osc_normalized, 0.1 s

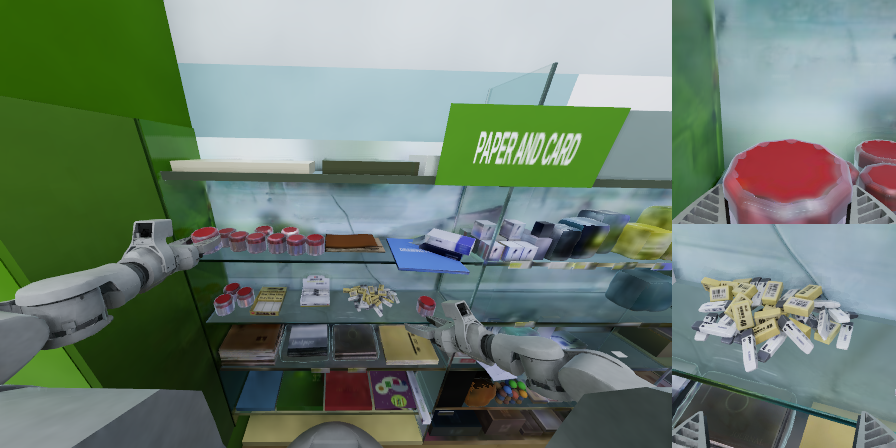R 264 -283 116, 77 28 -57, 34 -94 0, 87. L 307 429 411, 98 10 -17, 10 -99 0, 70. Base. Camera -231 25 675, 93 -1 -36, -1 -100 2

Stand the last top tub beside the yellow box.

[0.000, 0.000, 0.000, 0.000, 0.000, 0.000, -0.47, -0.024, -0.023, -0.086, -0.001, 0.001, -0.006, -0.10, 0.000, 0.000, 0.000]
